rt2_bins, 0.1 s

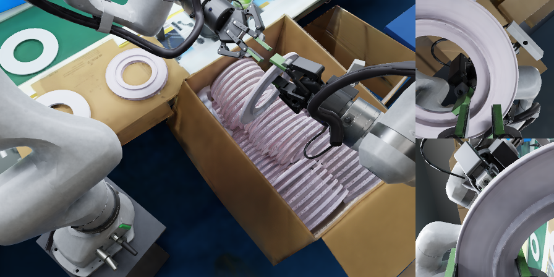R 448 143 314, 7 100 -1, -5 -1 -100, 49. L 487 196 291, -15 -99 -5, 74 -15 65, 24. Camera 35 -7 863, 33 26 -91, 62 -78 0

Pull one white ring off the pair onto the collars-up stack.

0 128 128 128 128 128 128 228 128 128 128 128 128 128 185
